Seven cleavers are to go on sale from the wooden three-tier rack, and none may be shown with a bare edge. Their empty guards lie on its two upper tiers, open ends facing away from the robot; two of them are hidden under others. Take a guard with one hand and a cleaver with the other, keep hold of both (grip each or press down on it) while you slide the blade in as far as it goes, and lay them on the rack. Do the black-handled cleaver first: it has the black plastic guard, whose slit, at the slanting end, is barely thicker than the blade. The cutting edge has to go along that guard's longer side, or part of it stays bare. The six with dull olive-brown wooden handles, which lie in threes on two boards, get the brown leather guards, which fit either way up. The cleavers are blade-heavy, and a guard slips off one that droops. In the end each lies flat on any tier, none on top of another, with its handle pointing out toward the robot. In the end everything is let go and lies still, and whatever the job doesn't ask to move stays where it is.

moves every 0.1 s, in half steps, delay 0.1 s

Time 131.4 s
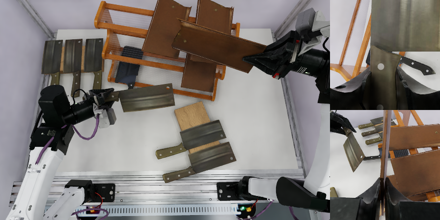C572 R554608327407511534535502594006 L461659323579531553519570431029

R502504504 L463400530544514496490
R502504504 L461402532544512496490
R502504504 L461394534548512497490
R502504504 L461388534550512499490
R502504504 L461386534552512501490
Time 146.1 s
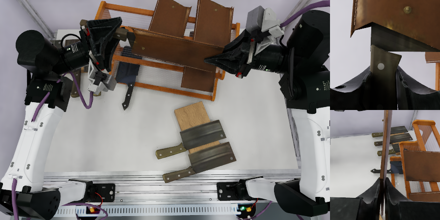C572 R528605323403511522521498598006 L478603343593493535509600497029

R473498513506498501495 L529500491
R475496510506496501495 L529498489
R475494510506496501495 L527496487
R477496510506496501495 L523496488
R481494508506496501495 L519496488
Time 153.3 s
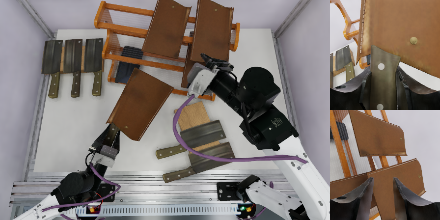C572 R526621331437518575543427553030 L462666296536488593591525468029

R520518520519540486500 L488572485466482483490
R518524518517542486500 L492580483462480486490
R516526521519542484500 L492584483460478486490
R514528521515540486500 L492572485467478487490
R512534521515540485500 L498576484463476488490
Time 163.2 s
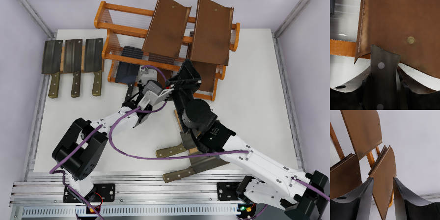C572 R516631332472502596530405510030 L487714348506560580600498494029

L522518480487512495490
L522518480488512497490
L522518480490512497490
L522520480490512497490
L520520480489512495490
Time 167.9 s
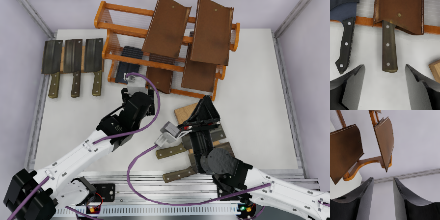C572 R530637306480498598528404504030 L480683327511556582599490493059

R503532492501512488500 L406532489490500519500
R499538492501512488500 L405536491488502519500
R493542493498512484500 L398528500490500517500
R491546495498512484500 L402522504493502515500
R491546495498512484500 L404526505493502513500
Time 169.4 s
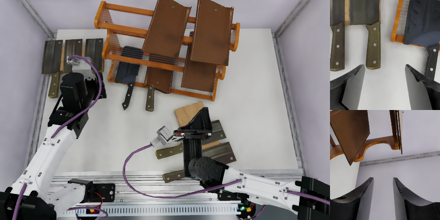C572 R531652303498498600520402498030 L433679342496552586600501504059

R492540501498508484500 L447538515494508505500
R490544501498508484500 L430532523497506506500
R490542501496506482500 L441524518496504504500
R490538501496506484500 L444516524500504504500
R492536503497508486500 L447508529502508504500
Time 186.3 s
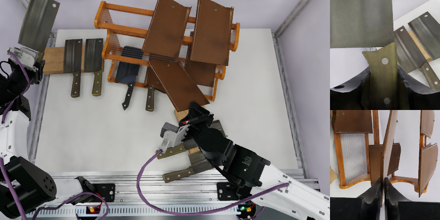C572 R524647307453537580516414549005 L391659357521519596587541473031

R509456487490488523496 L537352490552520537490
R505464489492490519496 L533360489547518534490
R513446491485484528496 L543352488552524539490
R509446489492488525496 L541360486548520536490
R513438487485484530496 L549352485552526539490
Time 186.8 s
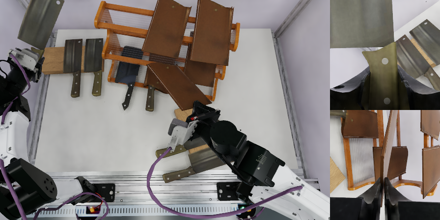C572 R527644307446540574521421558005 L393654357527513595581550470031

R505450485490486525496 L543360486550522535490
R509444485485480530496 L553354485554526539490
R505454487490486523496 L547362485550520535490
R511442485485482530496 L555358485552524541490
R511428485481478536496 L561354482557528545490
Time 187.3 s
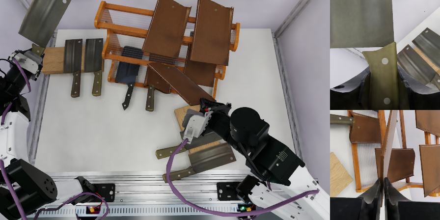C572 R530640308439542567526430567005 L396649357534508594574559468031

R504436483487480531496 L556360480552524539490
R499452486494486523496 L550366481547520534490
R490460483488480523496 L556368480550522535490
R501452488479476528496 L563364482554526541490
R505446493485482528496 L559368482552524539490
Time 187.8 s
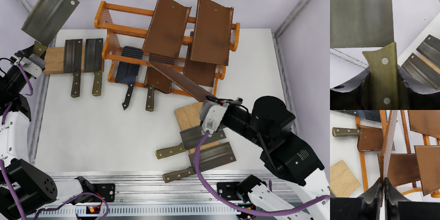C572 R533633307429540559531443576005 L400645358542503591565569468031

R510434499483482532496 L567368483554528543490
R503438492479476536496 L569372483557528545490
R512430501474474541496 L573374487559530548490
R523426512472476545496 L577376488561534548490
R517430508474474545496 L577384490561534548490
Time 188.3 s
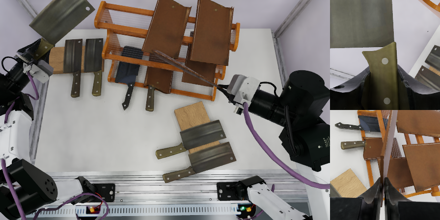C572 R541623313421533552539462584005 L408639357555497583548583471031

R515430507474472543496 L576392493561534548490
R515432511478474540496 L573402491561532546490
R520434516482474538496 L573406491561532544490
R518444518483476534496 L571406489558532541490
R516450517487478529496 L569408487556530539490
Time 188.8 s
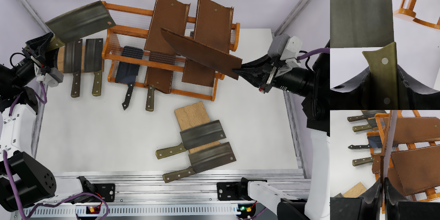C572 R550612323411519542540488591005 L420634359573494568524596483031

R502462504492480521496 L555412485547520530490
R496468496494482517496 L555416483545518524490
R493468495497484512496 L553420483540516520490
R493468495501486510496 L547424485536512517490
R489478493503486508496 L543426486531510513490
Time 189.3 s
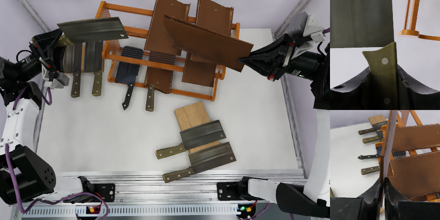C572 R552608326408513536536498593005 L427631358581494558512599494031

R485488487503488506496 L539428486527508509490
R480490484504488504496 L535428487525506508490
R479492486504488502496 L535430487523506506490
R481494486504488502496 L527432489521502506490
R478494484504488502496 L527432487521502506490
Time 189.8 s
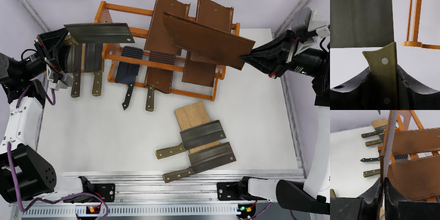C572 R551607326406511533533499594005 L432629358584493553509600498031

R478494484504488502496 L527432487521502506490
R478494484504488502496 L529432487518502504490
R480494484504490502496 L525434488518502502490
R485494487504490502496 L521434488516500502490
R487494487504492502496 L515434488516500502490
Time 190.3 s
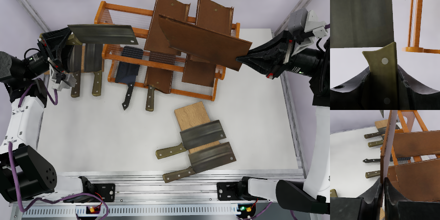C572 R549607325406511531532500595005 L434629358585493552508600499031

R489494489504492500496 L513436489516498502490
R489494489504492500496 L513436489516498502490
R489494489506492499496 L513436489516498502490
R487496487506492501496 L513436489516498502490
R489496487506492501496 L513436489516500502490
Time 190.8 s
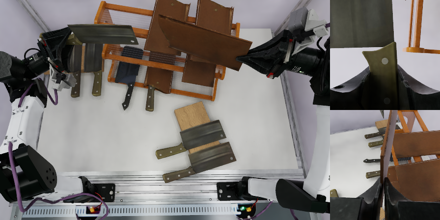C572 R549606325406511531531500595005 L435628358585493551508600500031

R489496487506492501496 L513436489516500502490
R489496487504492502496 L513436489516498502490
R488496485504492500496 L513438489516498502490
R489496487504492500496 L513438489516498502490
R488496485504492502496 L513438489516498502490
R489496487506492501496 L513438489516498502490
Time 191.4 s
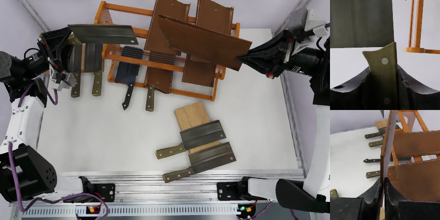C572 R549606325406511531531500595005 L435628358586493551508600500031

R489496489506492501496 L513438489516498502490
R489498487504492502496 L511442489514498503490
R489498487504492502496 L507450489512498501490
R489498487504492500496 L501462490508496499490
R489498487504492500496 L499472490506496499490
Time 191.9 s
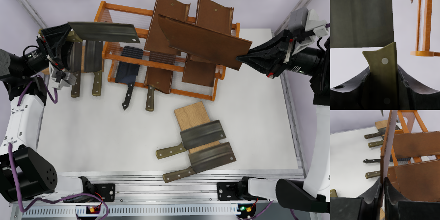C572 R549606326406511531531499595005 L436624357586492550507600504031

R489498487504494502496 L499474492506496499490
R489496487504494502496 L499474492506496499490
R489496489506492501496 L499474492506496499490
R488496485506492499496 L499474492506496499490
R488494485506492499496 L499474492506496499490
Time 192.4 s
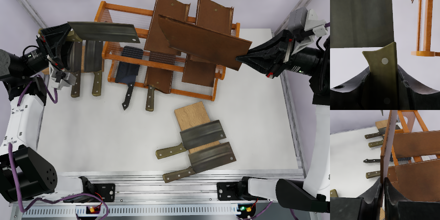C572 R549607326406511531531500595005 L436624357586492550507600504031

R488494485506492499496 L499476492504496500490
R489494487506494499496 L499480494
R489494487506494501496 L498486496
R489494487506494501496 L498498502
R489494487506492499496 L496504504
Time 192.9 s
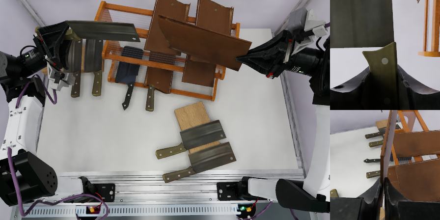C572 R549607326406511531531500595005 L437620356586491550506600508031

R488494485506492499496 L497506506
R488494485506492499496 L496506504
R489494487506492499496 L497506506
R489494487506494499496 L497506506
R489494487506494501496 L497506506
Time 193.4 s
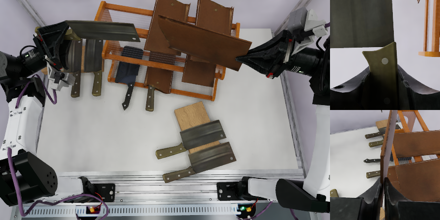C572 R549607325405511531531500595005 L437620356586491550506600508031

R489494487506494501496 L496506504
R489494487506494501496 L497506506
R488494485506492499496 L496506504
R488494485506492499496 L496506504
R488494485506492499496 L496506504
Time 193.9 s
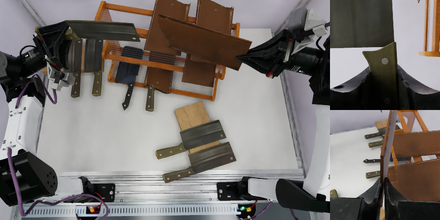C572 R549607326405511531531501595005 L437620356586491550506600508031

R488494485506492499496 L496506504
R489494487506492499496 L496508504
R489494487506494499496 L496506504
R489494487506494501496 L498506504
R489494489506494501496 L498506504
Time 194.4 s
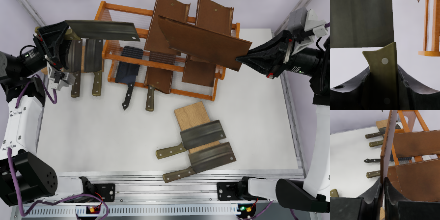C572 R549607325405511531531501595005 L436620356586491551506600508031

R489494489506492501496 L498506502
R488494485506492499496 L498504502
R488494485506492499496 L498504502
R488494485506492499496 L498504502
R489494487506494499496 L498504502
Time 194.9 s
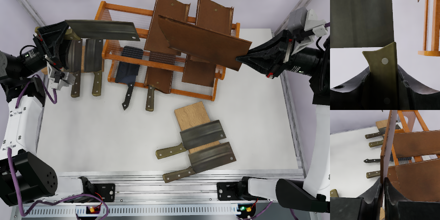C572 R549607326405511531531501595005 L436620356586491551506600507031

R489494487506494499496 L498504502
R489494487506494501496 L498504502
R483492486510492499496 L506504501500502498490
R478488484512490499496 L514504501
R476488480514488499496 L518504500500504498490
R476486480514488499496 L520504500
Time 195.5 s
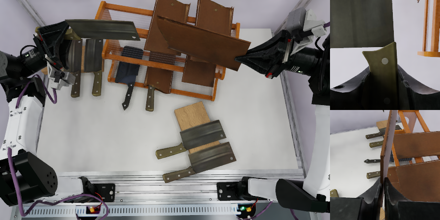C572 R548607325405511530530500595005 L437620356586491551507600506031

R478484480514488499496 L518504498500504500490
R478482478516488498496 L516504498502504500490
R478480478516488498496 L516506498
R478482478514488499496 L516506498502504500490
R478482478514488499496 L516506498
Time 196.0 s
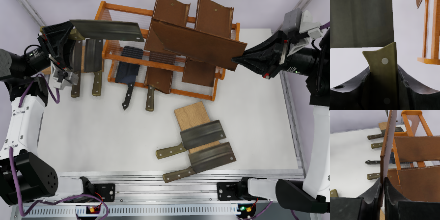C572 R546606324404510527527497596005 L440620356587490549508600506031

R478484478512488499496 L514506499500504502490
R482490480508490501496 L514508499
R484494483506492501496 L514506499500504500490
R488496485504492502496 L512504499
R488496485504494502496 L508502499
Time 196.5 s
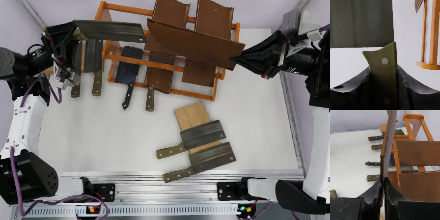C572 R544604323404510525525494597005 L443620356588491547508600505031

R488496485504494502496 L504502500
R488496485504494500496 L504502500
R488494483506492499496 L504504500
R490494483506492499496 L502504500
R490492483506494499496 L502504500
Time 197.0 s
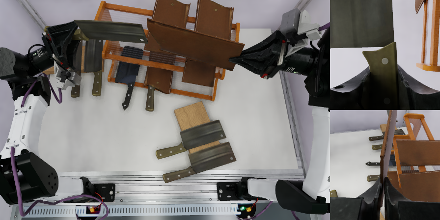C572 R544604323404510525525495597005 L443620356588491547508600505031

R490492485506494501496 L502504500
R491494487506494501496 L504504500
R491494487506494501496 L504504500
R490496485506494499496 L502504500
R490496485506494499496 L502506500
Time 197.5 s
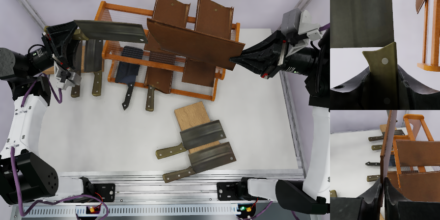C572 R544604323404510525525494597005 L443620356588490547508600506031

R490496485506494499496 L504506500
R484492481504492502496 L502506500
R480490476502490502496 L502508500
R477486474504490502496 L508506499
R477484472504488502496 L512506499500504502490
R479484474504490502496 L524508498500506502490
R482484476506490501496 L534506497500510502490
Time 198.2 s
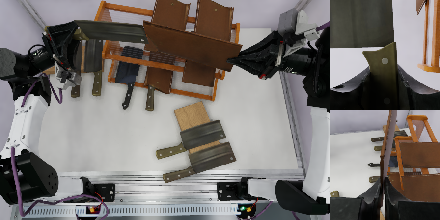C572 R542604322403510523523495597005 L444620355588490546508600506031

R484492477504490502496 L540506494502510502490
R484496479502492502496 L542506494502512502490
R484496479502492502496 L539506492502510502490
R484496481502492502496 L537506492502510502490
R486496481504492500496 L526506495502508502490
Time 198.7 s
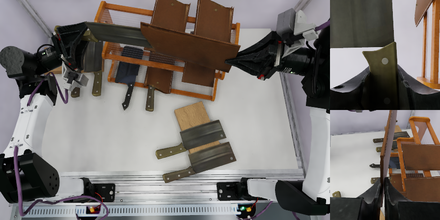C572 R541603321403509522521496598005 L451620354591490540508600505031

R488498483504492500496 L524506496502506502490
R488498483504492500496 L520506496502506502490
R488496483504492502496 L522506496502506502490
R488496483506492501496 L518506496
R486496483506492501496 L518506496502506502490
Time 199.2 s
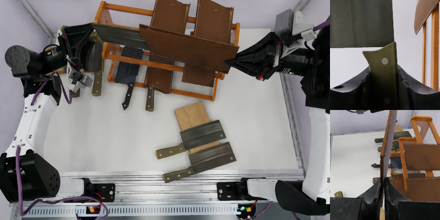C572 R540604321403510521521497598005 L455620353592490537509600505031

R486496483506492501496 L518506496
R484496481504490502496 L520506496502506502490
R486496481504492502496 L520506496502506502490
R486496481504492500496 L514506497
R488496483504492500496 L508506497
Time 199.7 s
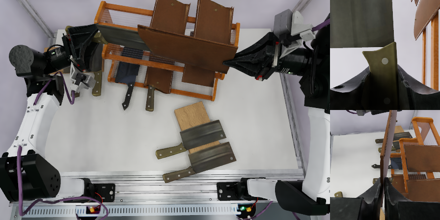C572 R540604321402509520520497598005 L458620353593490535509600504031

R490496483504494500496 L504506500
R490496485504494502496 L504506500
R490496485504494502496 L502506500
R490496485504494502496 L502506500
R490496485504494500496 L502506500
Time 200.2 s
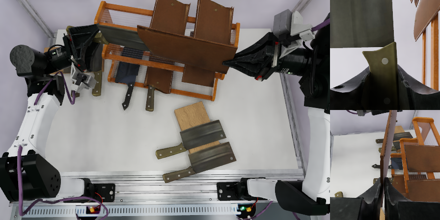C572 R539604321402509520520497598005 L459620353593490534509600504031

R490498485504494500496 L502506500
R490496485504494500496 L502506500
R490496485504494500496 L502506500
R490496485504494500496 L502506500
R490496485504494502496 L502506500
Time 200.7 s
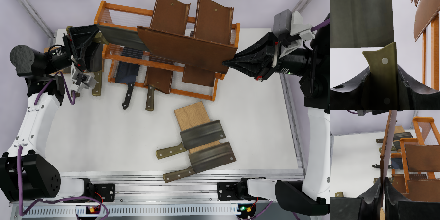C572 R539604321402510520520497598005 L459620353593490534508600505031

R490496485504494502496 L502506500
R490496485506494501496 L502506500
R479496488506494499496 L514502495
R469498491506494499496 L527498491
R453498497506494499496 L545492486498504504490
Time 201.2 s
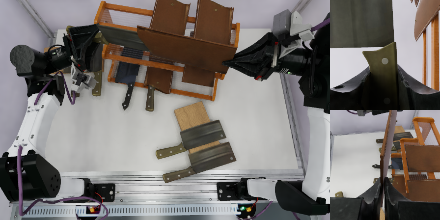C572 R539604321402510520519497598005 L459620353594490534508600505031

R442500502504494502496 L560484478499504506490
R438502508 L560478476
R435502508502494502496 L563470470
R436498508504494502496 L561472468
R441500510504494502496 L556478472
